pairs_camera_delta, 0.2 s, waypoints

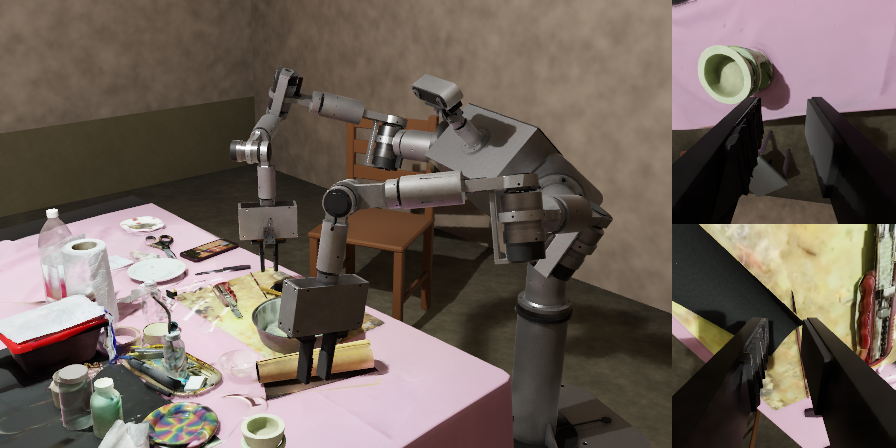R -169 104 1984, 0 94 34, -99 5 -15, 23. L -37 248 1317, -14 96 24, 81 -3 59, 30. Base. Camera 866, 0 -94 -34

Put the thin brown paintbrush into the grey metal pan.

R: position x=-23 y=-8 z=+41 rotation rx=-0.2 ry=-6.7 rz=-2.5 grip=-1 | L: position x=+0 y=+0 z=+0 rotation rx=+0.0 ry=-0.3 rz=+0.1 grip=-2 | base forward=+0 left=+0 turn_left=+0.0
